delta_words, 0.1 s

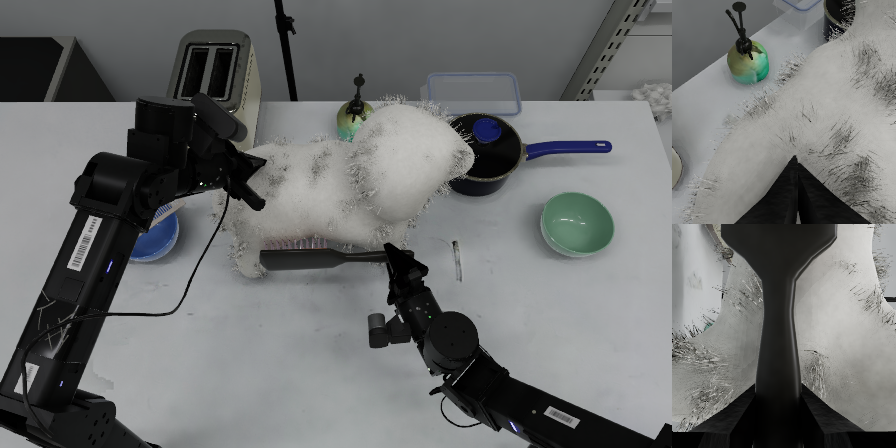R 62 718 306, -39 4 92, -2 -100 3, 23. L -136 613 406, 53 67 52, 69 1 -72, 0. Camera 895, -3 89 45, 100 3 0

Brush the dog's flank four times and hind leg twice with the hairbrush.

R left 37 up 7 near 4 tipaway 1 cw 5 tipleft 1 close 23 L left 3 down 14 near 4 tipnear 3 ccw 1 tipleft 2
